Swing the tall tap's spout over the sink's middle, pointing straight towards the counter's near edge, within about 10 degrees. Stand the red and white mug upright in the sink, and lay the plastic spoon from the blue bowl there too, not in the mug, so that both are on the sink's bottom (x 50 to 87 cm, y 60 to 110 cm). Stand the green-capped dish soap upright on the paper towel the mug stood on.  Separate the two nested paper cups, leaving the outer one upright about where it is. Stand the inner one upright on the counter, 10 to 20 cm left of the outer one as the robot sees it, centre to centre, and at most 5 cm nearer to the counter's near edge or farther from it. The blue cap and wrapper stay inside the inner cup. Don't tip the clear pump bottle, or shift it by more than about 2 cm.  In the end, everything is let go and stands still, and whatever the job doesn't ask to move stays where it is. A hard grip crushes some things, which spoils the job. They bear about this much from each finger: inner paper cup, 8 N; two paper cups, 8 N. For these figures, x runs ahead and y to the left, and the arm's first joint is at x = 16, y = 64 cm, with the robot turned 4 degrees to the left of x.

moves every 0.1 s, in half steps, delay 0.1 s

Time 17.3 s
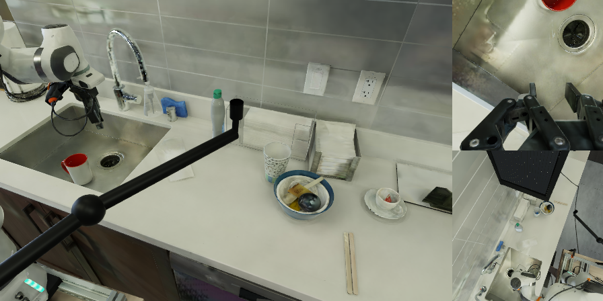C541 R385656465507600503470500595039e364535358

R583486466498492502500
R583486468498492500500
R585488468500492500500
R589488470500492500500
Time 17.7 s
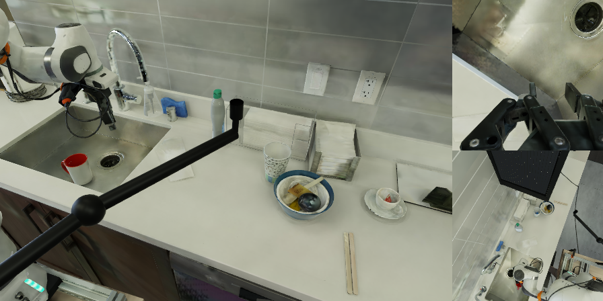C541 R398654460508600503470500595039e365534355

R591488470500492498500
R593490472500492496500
R593490474502490496500
R595490476502490496500
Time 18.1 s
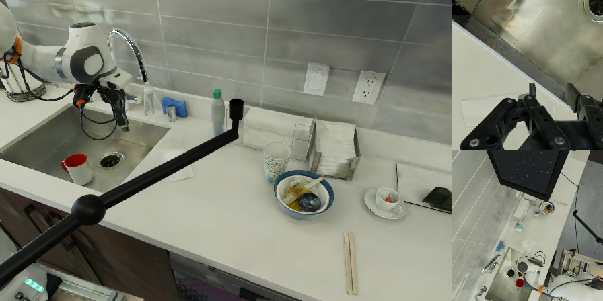C541 R412652455510600503469500595039e366534353

R596490478502490496500
R598490478502492494500
R598490480502492494500
R598490484504490494500
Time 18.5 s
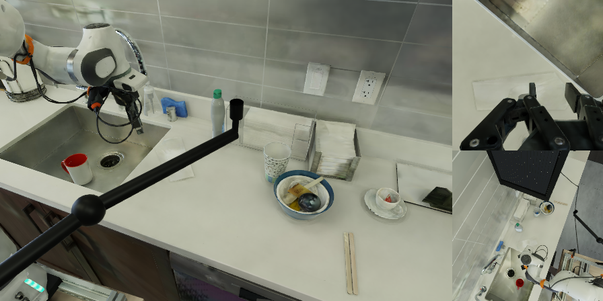C541 R425651450512599503469500595039e368534352

R600488486504490494500
R604488486502490494500
R604490486502490494500
R606492488502490494500
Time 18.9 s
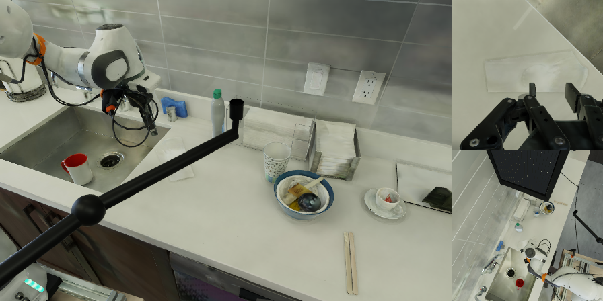C541 R439649445514599505468499595039e370534351

R608496490500490494500
R610498490500492494500
R612498492500492494500
R614500492500492494500
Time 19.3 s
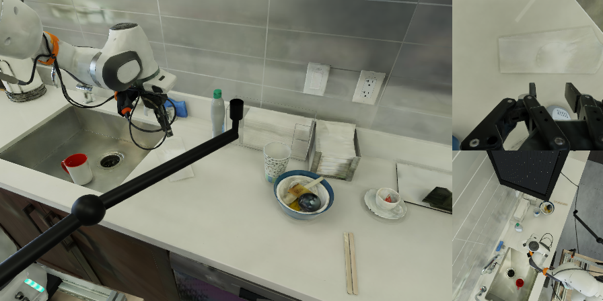C541 R452646440517598507467499595039e372534351

R614500492500490494500
R614500492502490496500
R612500492502490496500
R612500494502492496500
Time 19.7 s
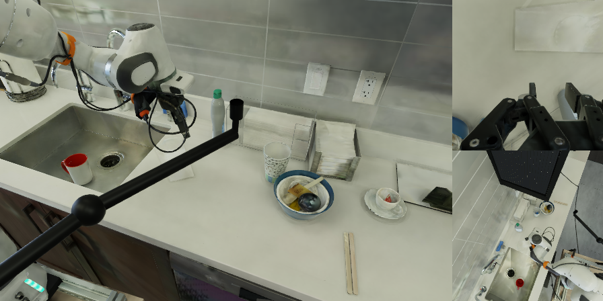C541 R467645436521598507466500594039e376535353

R610502496504492496500
R610502496504492498500
R612502496504492498500
R614502496504492498500
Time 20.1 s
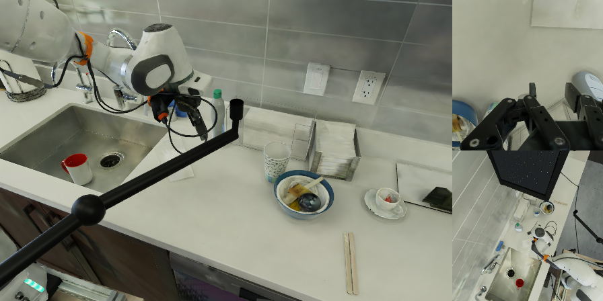C541 R481643431523597508466501594039e380537355

R614502496504492496500
R614504496504492496500
R614504494504492496500
R616504494504492496500
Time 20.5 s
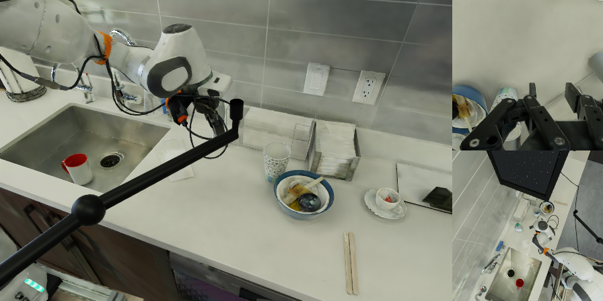C541 R495641427526596509465501594039e386539357

R616504494504492496500
R616504494504492496500
R616504494504492496500
R616506494504492498500
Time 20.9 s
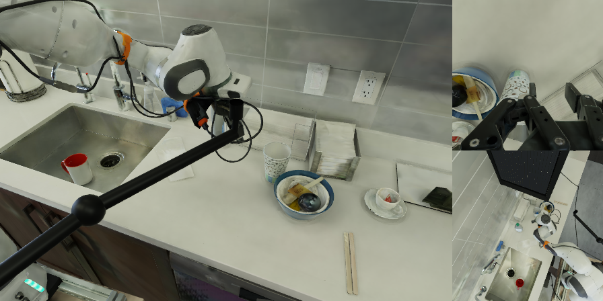C541 R509640423529595510465501594039e392543359

R610506494502490498500
R600508496502490500500
R584510500502492500500
R560512507502492502500
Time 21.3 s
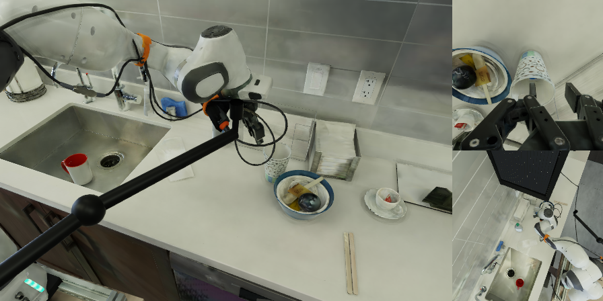C541 R523638419532594511464501593039e398547361

R548512509502492504500
R542512511502492504500
R540512509502492504500
R538512507502492504500
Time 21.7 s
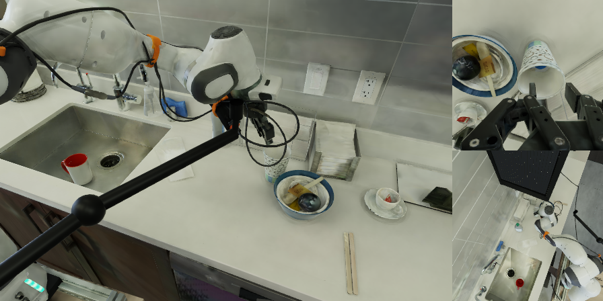C541 R529638419533594511464502593039e402549362

R536514507502492506500
R534514507502492506500
R532514507504492506500
R532516509504492504500
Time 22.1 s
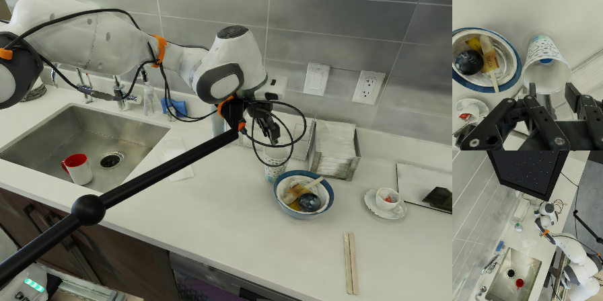C541 R532637418534593511464502593039e404551363

R526516509504492506500
R520516512502492506500
R514516514502492506500
R512516514504492506500
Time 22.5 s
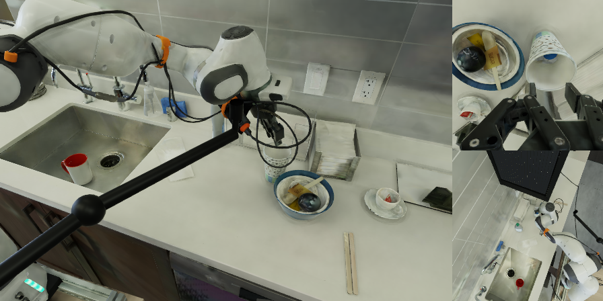C541 R535637417534593511464502593039e405552363

R510516514504492506500
R510516512504492506500
R510514510502492504500
R510510508
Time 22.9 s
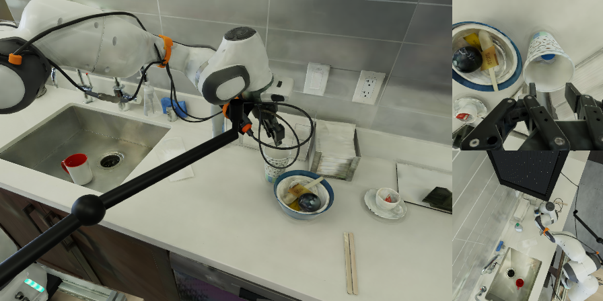C541 R535638418532594513462501593039e406553363

R506504506
R502500504
R498496502
R496496500
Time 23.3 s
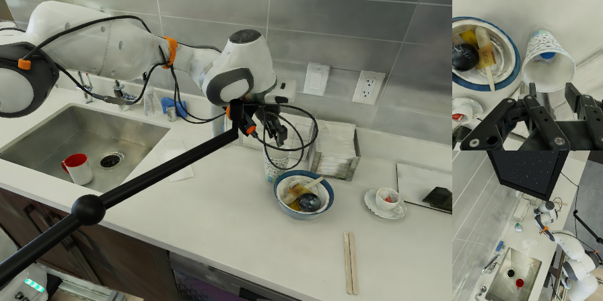C541 R536640419531594513460500592039e408555364

R496498498
R496498496
R496500496
R496500496
R496500496
R496500496
R496500496
R496500498
R496500498
R496500498
R496498498
R496498498
R496496498
hold
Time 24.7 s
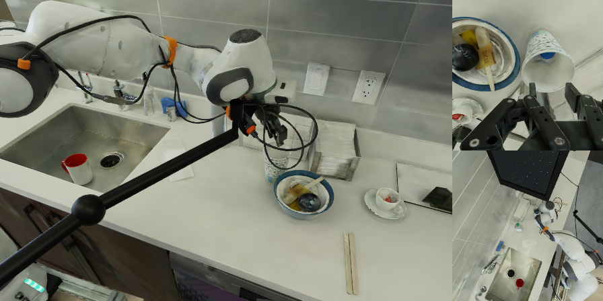C541 R536640419531594514460500592039e408555363

hold
hold
hold
hold
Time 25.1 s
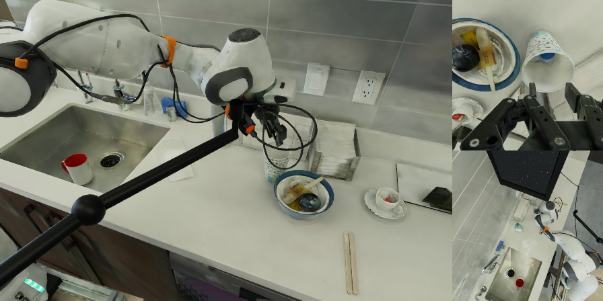C541 R536639418531594514460500592039e408554363

hold
R510518508
R516536514
R524554521
R529566525
R531552525
R532546523
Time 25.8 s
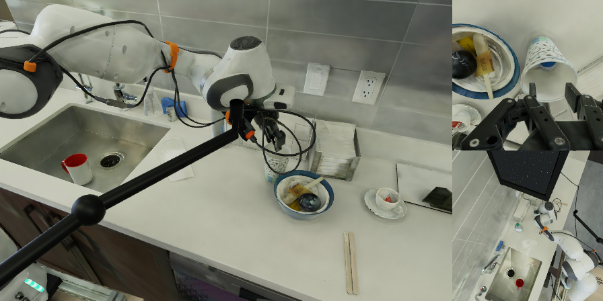C541 R535645419529595512460500592039e409556364

R530538521
R528526519504502496500
R526526519504502496500
R526526519504502496500
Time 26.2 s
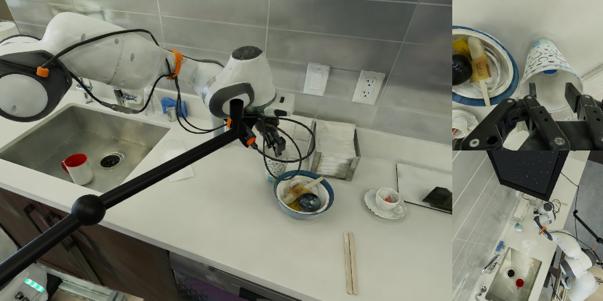C541 R536651419529595512460501592039e411558366

R524528519504502496500
R524524517504502496500
R524516517504502496516
R524510517504502496516
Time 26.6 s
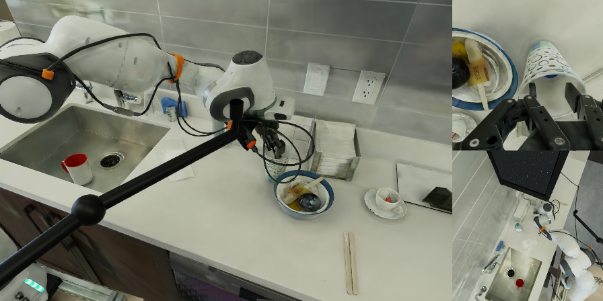C541 R536654420529595512460501592041e412560366

R522506516504502494513
R522506516504502494500
R522506514
R518508512
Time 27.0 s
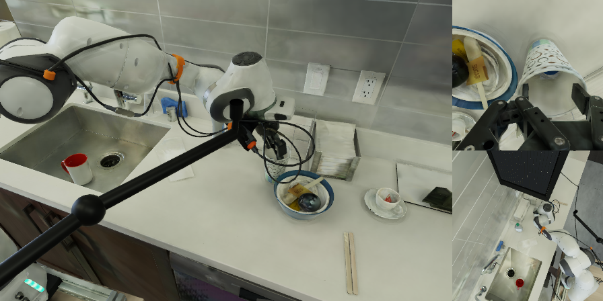C541 R537654420530594513460501592055e412560366

R514508508
R510504506
R506500502
R502496500
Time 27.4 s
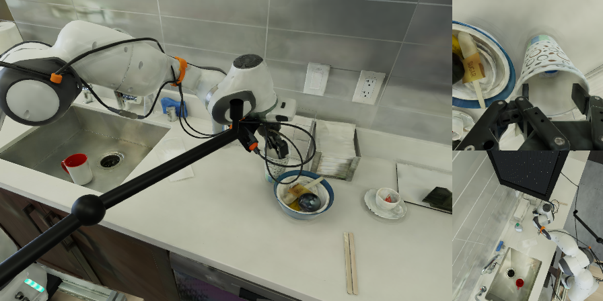C541 R539655422532594513460500592055e413562367

R500496498
R498502498
R498510498
R496512498
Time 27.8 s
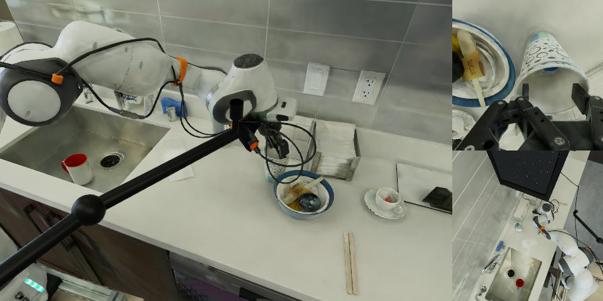C541 R540655422532594513461500592055e414562367

R496516498
R496518498
R496516498
R496510498
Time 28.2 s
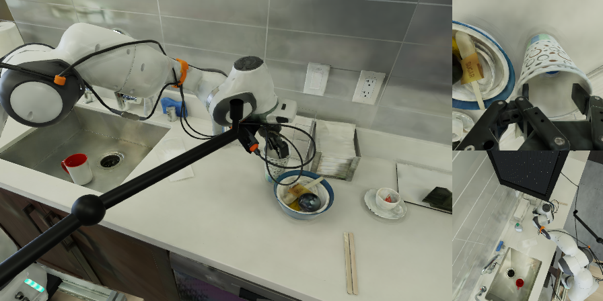C541 R540656422532594513461500592055e414563368

R494508498
R494508498
R494506498
R494506498
R494506498
R494506498
R494506498
R494504498
R494504496
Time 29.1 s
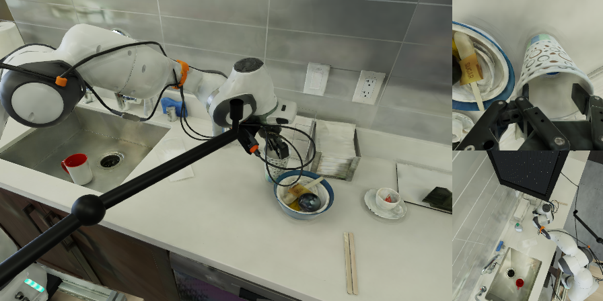C541 R540657422532594513461500592055e414563368

R494504496
R494504498
R494502498
R494502498
R494502498
R496482498
R496464498
R496436498
R496408498
R496372498
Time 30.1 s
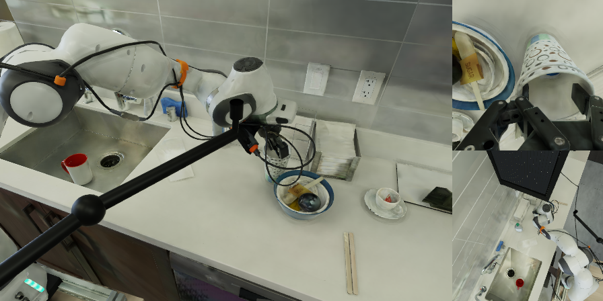C541 R540656422532594514461500592055e414562367

R498344498
R500344496
R502354492
R506398490
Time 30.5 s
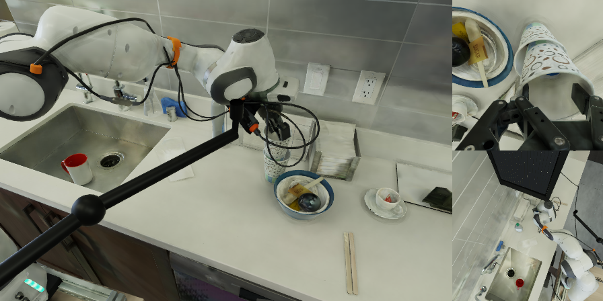C541 R538637423531594516460498592055e410557365

R508440488494500500500
R510470488494500500500
R512482490492502500500
R512482490494500500500
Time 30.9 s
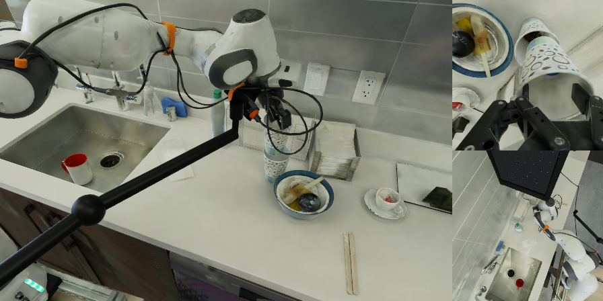C541 R538630423531594516460497592055e409555363

R514482492494500498500
R514482494494502498500
R512488496
R508494498
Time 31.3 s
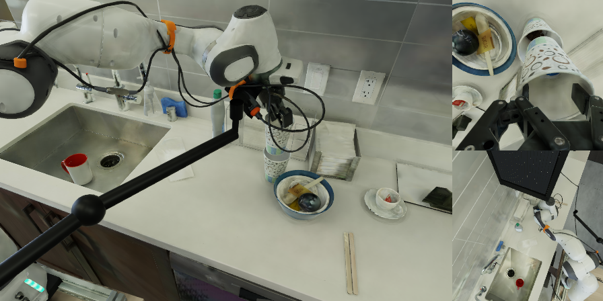C541 R538628422531594514460499592055e409555363

R506500502
R502502502
hold
hold
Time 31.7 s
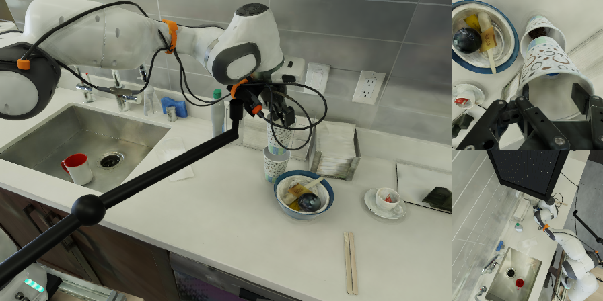C541 R540627421531594513461500592055e410556364

hold
hold
hold
hold
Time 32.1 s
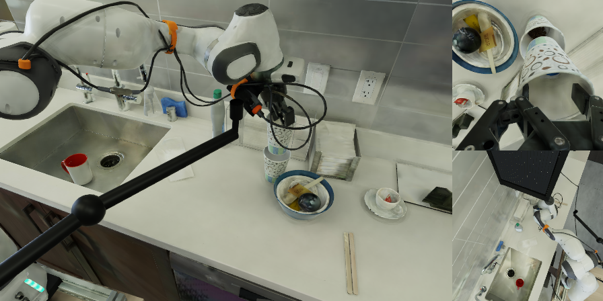C541 R540627422531594513461500592055e409556364

hold
R472500509
R446500521
R419500530
R403498534
R397496532
R395496528
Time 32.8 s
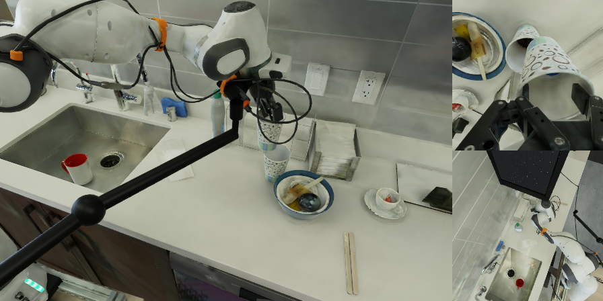C541 R531628428530595512461501592055e405553365

R395502524
R396510522
R406532518
R414550516
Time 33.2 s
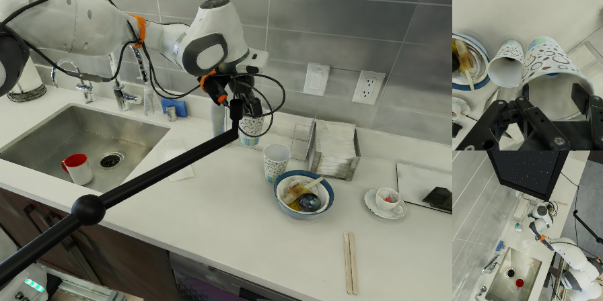C541 R517628433530595512461501592055e397547364

R438572507
R456586501
R474592495
R486588494
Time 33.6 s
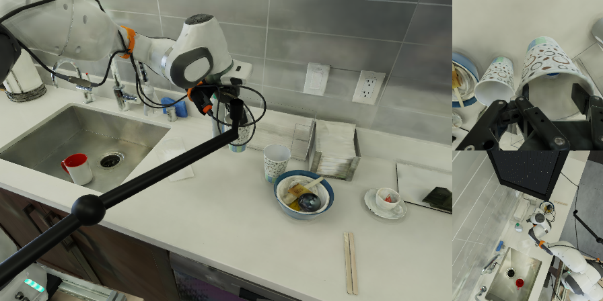C541 R509638435530595511461501592055e394545364

R494568498504498496500
R498558502504498496500
R500550504504498496500
R500544504504498496500
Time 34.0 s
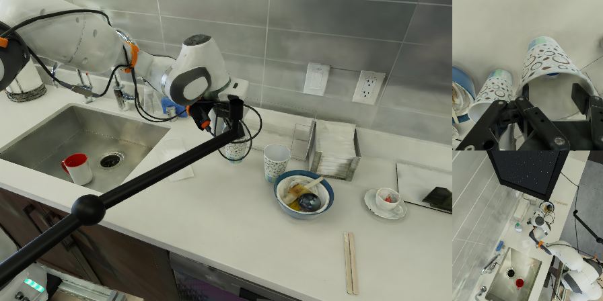C541 R507649434530595511461501592055e395547365

R500538504504498496500
R500532504506500496500
R500528504506500496500
R500524504506500496500
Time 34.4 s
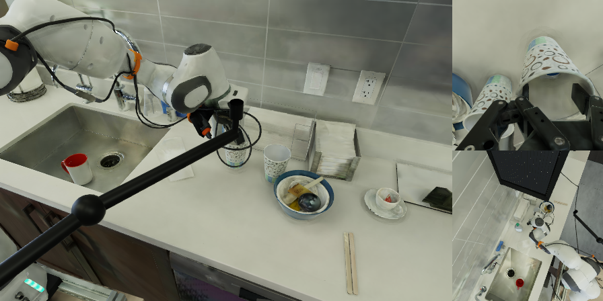C541 R508654434530595511461502592055e397548367

R498524504
R498522504
R498524504
R498518504
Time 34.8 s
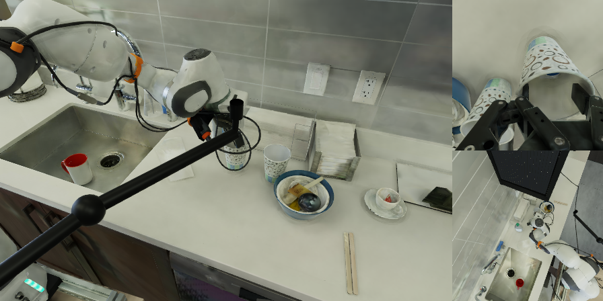C541 R508657434531595511461502592055e398549367

R500512506
R500508506506500498470
R500504506506500498470
R500504506506500498473
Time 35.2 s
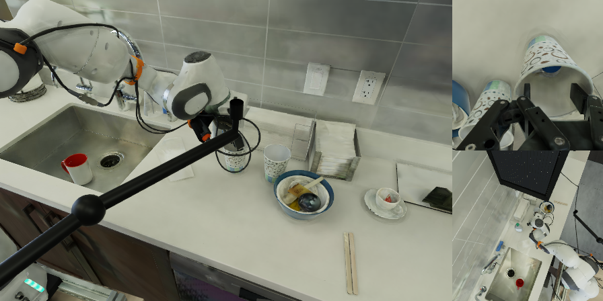C541 R508659434531595511461502592048e398549368

R500504506506500498482
R498506504504500498491
R500500500500500500500
R500500500
